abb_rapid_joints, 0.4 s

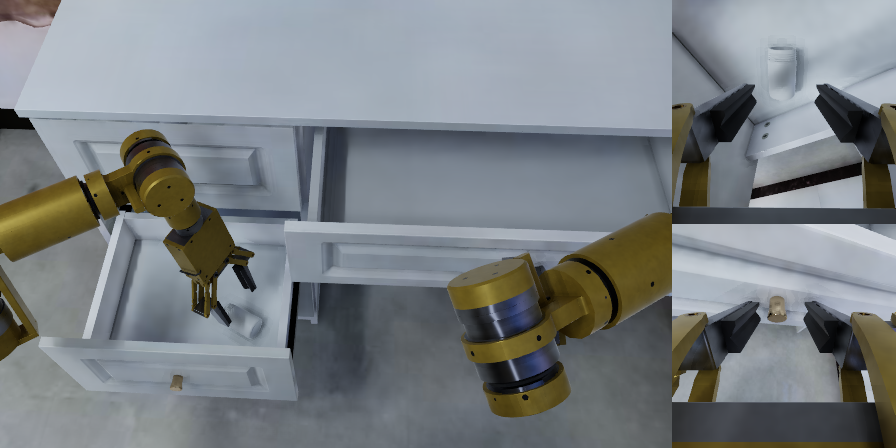R joints -1 89 8 -108 59 130 103, 407 -238 -90, 65 -23 -73, -2 -96 28, 47. L joints 23 78 -18 -58 -74 83 -120, 466 178 -338, -9 -19 -98, 89 -46 1, 63. Camera 9 -16 649, 54 3 -84, 5 -100 0
T_ROB_R: MoveAbsJ [-1.0,88.9,7.6,-108.3,58.7,130.1,103.1], vmax, fine, tool0;
T_ROB_R: g_MoveTo 47.1;
T_ROB_L: MoveAbsJ [23.2,77.6,-17.8,-58.1,-73.9,82.7,-119.7], vmax, fine, tool0;
T_ROB_L: g_MoveTo 62.9;

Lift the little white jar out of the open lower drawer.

T_ROB_R: g_MoveTo 47.3;
T_ROB_L: MoveAbsJ [27.3,80.8,-15.3,-51.2,-72.5,76.5,-115.9], vmax, fine, tool0;
T_ROB_L: g_MoveTo 64.4;
